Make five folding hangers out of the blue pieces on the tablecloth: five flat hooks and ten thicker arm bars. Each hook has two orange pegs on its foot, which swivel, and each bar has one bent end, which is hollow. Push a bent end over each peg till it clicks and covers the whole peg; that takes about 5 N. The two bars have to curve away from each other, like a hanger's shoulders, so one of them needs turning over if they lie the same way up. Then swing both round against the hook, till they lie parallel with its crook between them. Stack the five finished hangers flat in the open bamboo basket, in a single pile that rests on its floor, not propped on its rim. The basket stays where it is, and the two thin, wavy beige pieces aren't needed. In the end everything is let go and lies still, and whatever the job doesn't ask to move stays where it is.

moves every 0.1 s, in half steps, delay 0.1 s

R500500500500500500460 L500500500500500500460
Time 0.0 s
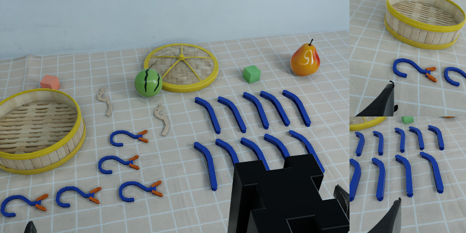C545 R583632337487537592599507511100 L432630315483538591596484524100

R500498500500500500460 L500500500498500500460
R500496502496500499460 L500500502492500499460
R500494502492500499467 L499498504486500498462
R499486508486500498480 L497496510477500495475
R498476512482500497493 L494494513469500493491
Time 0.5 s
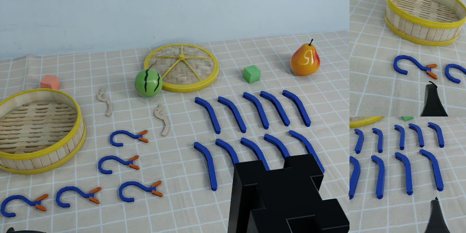C545 R583632337488540591599506511036 L432630316484544588595484526029

R497470524475500494500 L492496525459500492500
R495470532471500494500 L493500533452500493500
R489474547465500493500 L492510543448510499500
R484478558460500494500 L489518551445518506500
R466490570460500496500 L481528560446536512500
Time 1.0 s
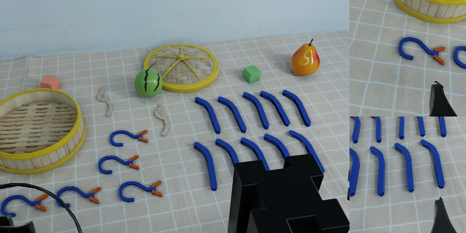C545 R581627344489560579599506510035 L430631322487572568596492527029

R452498578460500496500 L476534565450548513500
R427512584464502497500 L465542574460562510500
R411520588466504495500 L458546579469570508500
R385532582475506494500 L448552577481572503500
R368540576483506491500 L445556575490568499500
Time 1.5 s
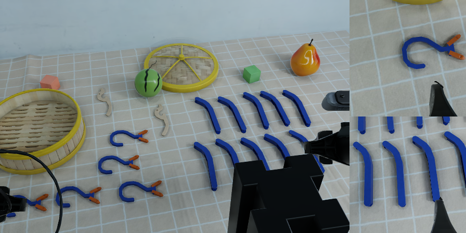C545 R564630360490580559599506508035 L422641337503589545599503488029

R358548560491506491500 L451550562501556496500
R355548550499504492500 L458546551505544495500
R364550535503502494500 L475534535505528495500
R373552524507502495500 L487522522503518494500
R397548515507502495500 L496510512503510496500
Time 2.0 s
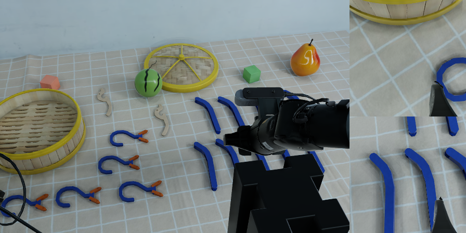C545 R534642369494583556600502508035 L413650346517589543592502460029

R414542510507502495500 L501504506501506496500
R440530508507502495500 L503502505
R459522506505500497500 L504500503
R477512507 L504500503
R489504506 L504502501
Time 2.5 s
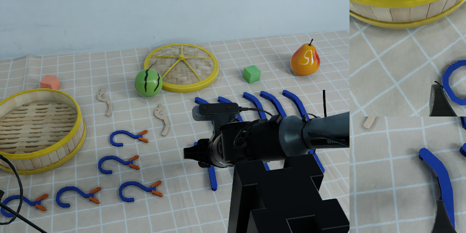C545 R521650369495582557600501508035 L412650347518589543591502458029

R495500505 L504502501
R497498506
R499498506
R499498506
R499498506
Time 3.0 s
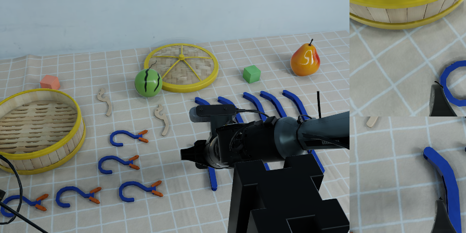C545 R520650369495582557600501508035 L413650347519588543591500458029

R499498506
R501498504
hold
hold
hold
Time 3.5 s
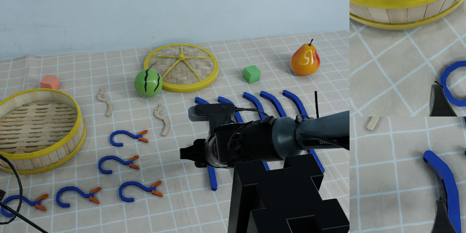C545 R520650370496581558600500508035 L413650347519588543591500458029

hold
R501514504500502498500 L501512504
R503528510 L503526508
R504550515 L502548512
R502564516 L502564514
R501556510 L505558509
R502544502 L506544503
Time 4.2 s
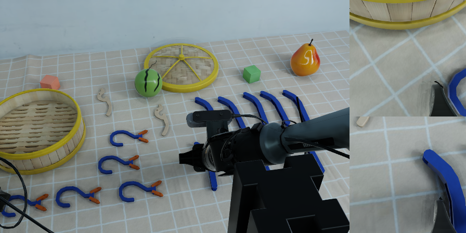C545 R520658373497581559600498507035 L413659350520588543591500459029

R504526499 L504524499
R507514497 L505514497
R507510497 L505510495
R507510497 L505508493
R507508495 L505508493
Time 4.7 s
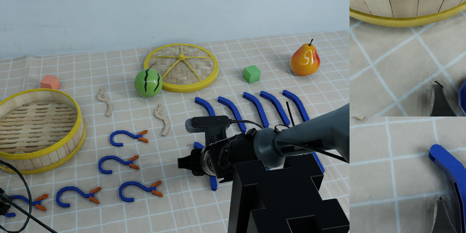C545 R519660373497580559600499508035 L413661350519588544591501458029

R507508495 L505506495
R505508497 L502502498
R502504498
hold
hold
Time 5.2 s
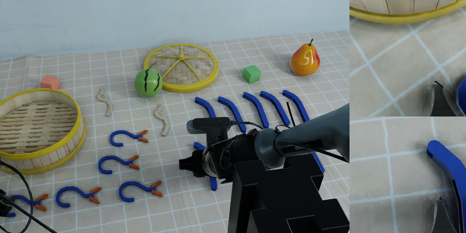C545 R520661373496581559600499508035 L413661350519588543591500458029

hold
R500500500500502500465 L502502498500502498472
R502500500500502500465 L502502498500502498472
R500500500500502500479 L500502498500500500486
R500500500500500500489 L498502498500500500493
R500500500500500500489 L498502498500500500493
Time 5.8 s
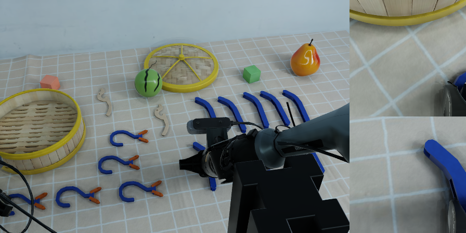C545 R520661373496581558600499507011 L413661350520588543591500458008

R500500500500500500489 L498502498500500500493
R500478498 L500480498
R500456498 L500460498
R478410471503482492490 L511438506
R456370443506466489490 L522420515500502500493
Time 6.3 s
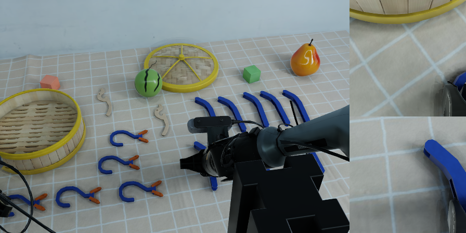C545 R521657372497582558600497508011 L414659348520589542591500458008

R436366422506452485490 L557424539502504500493
R430382411504446484490 L589438555500506498493
R454428439503464490490 L623444570503504496493
R476460468501480496490 L640444581505502497493
R491480491 L645440588509498495493
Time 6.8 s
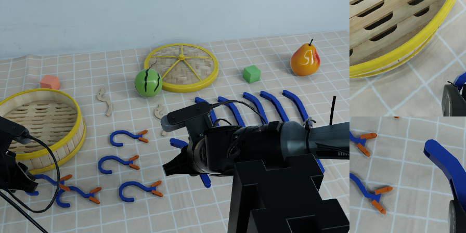C545 R510638358488581558593488536011 L434650358524589538588497452008

R496484497 L644436592511494495493
R494484499 L638440591513490492493
R494484501 L633446586512486490493
R496486501 L610456566512488490493
R496490499 L592460552510490489493
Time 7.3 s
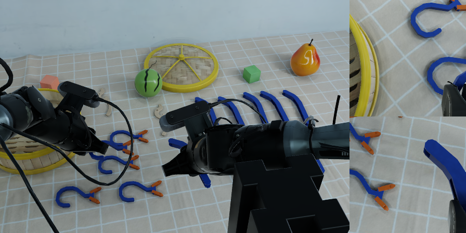C545 R510637358487581558592489537011 L464642373527587542589495454008

R498496498 L562470531509494491493
L542474520507498493493
L522476515507498497493
L510478516507498497493
L504478517507496497493
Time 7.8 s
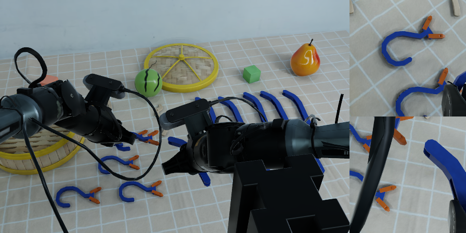C545 R509636358486580558592489537011 L472640375529586543589493455008

L502478516506498499493
L502478516506498499493
L502478514506498499493
L503484510
L501490506
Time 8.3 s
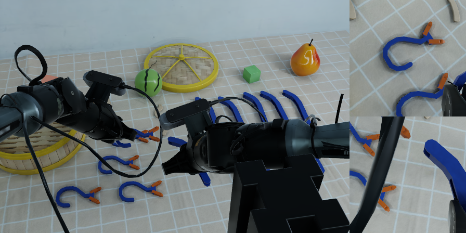C545 R509636358486580558592489537011 L472639376529585545589493455008

L501492504
L500494502
L502496502
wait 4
L507496497
L511494495502504498493
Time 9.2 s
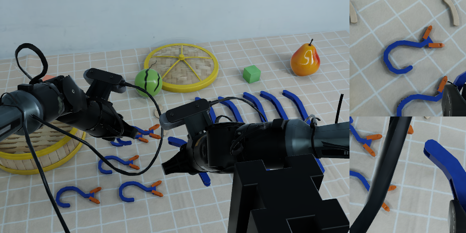C545 R509636358486580558592489537011 L472638377529584545589494455008

L515492494
L517492492502506500493
L515494492
L511496494500504500493
L505498497
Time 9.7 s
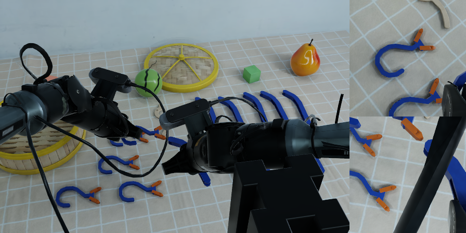C545 R509636358486580558592489537011 L475637376530584545588494453008

hold
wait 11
L500502500
R500502500 L498504500
L502502498
L504502499
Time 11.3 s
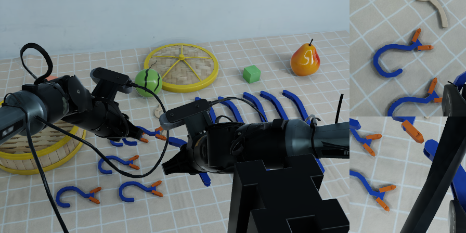C545 R510636358487580558592489537011 L476637376530584545587494452008

L507502497498500498493
R498502500 L508502497
L508502497
L508502497500502500493
R498500500500502502490 L510502497
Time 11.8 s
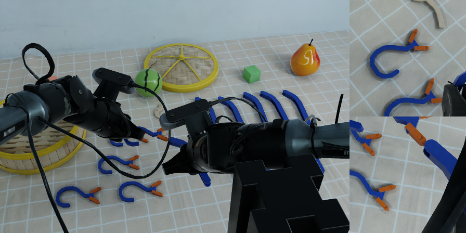C545 R510636358487580558592489536011 L477637375531584545587494451008

L513502496
L515502496498502498493
L515502496
L515502496
R498500500500502502490 L519502495498502498493
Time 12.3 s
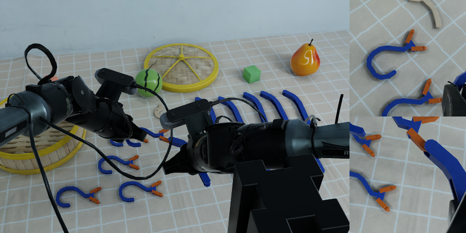C545 R510636358487580558593490536011 L478637375531584544586494449008

R492504501498506500490 L515502496
R487506504498510500490 L508502497
R477498505500506502490 L515504492496502497493
R473492504501504504490 L524506485495504495493
R467486503501500506490 L533506479493506495493
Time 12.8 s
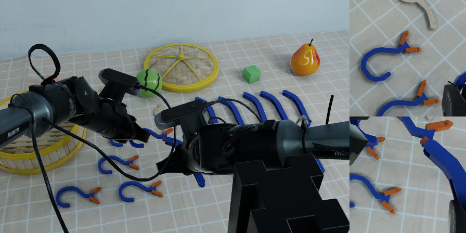C545 R508636358488580558594490533011 L479637374532584544586494449008

R461482503503496510490 L543508470491508495493
R457480502502494512490 L547510466489510494493
R453476501504492513490 L546510464489510494493
R453476501504492513490 L543510466489510494493
R453478501504490515490 L543510466488510496493
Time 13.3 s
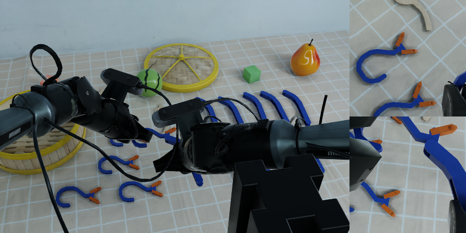C545 R507636358491580559595488530011 L481637374533583544586493449007

R453480501504488515490 L541510466490510497493
R453480501504488515490 L541510466490510497493
R472488500501494510490 L523508479492506499493
R490496499499498506490 L505506493496502499493
R500500498498502502490 L494506501500500500493
R512504498496506499490 L480504509502496502493
R512504498496504499490 L480504509
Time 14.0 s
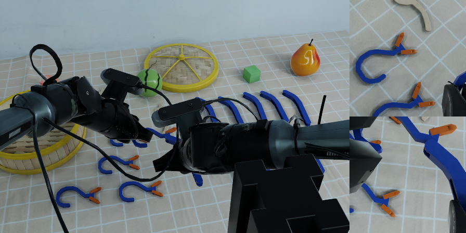C545 R507636358492580559595489529011 L481637374533583544585493449007

R512504498 L485504506
R505502497 L489504505
R503502496 L492504503
R500500498 L493504503
R496500499 L498504502500498500493
L496504501
